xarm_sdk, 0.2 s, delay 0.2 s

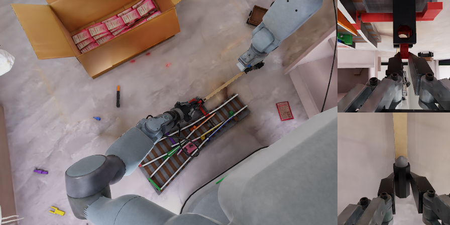R 350 -374 51, 0 -16 -99, 100 5 -1, 20. L 335 -76 72, 5 -87 -49, 100 6 0, 10. Camera 151 199 1089, 21 -14 -97, -55 -84 0
right.set_servo_cartesian([349.9, -374.4, 51.3, -179.7, 9.0, 92.8])
right.set_gripper_position(167)
left.set_servo_cartesian([335.0, -75.8, 72.1, -179.5, 60.5, 94.1])
left.set_gripper_position(83)

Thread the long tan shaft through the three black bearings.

right.set_servo_cartesian([350.3, -365.1, 51.4, -179.8, 8.8, 93.0])
right.set_gripper_position(0)
left.set_servo_cartesian([334.8, -75.9, 72.2, -179.5, 60.5, 94.2])
left.set_gripper_position(0)
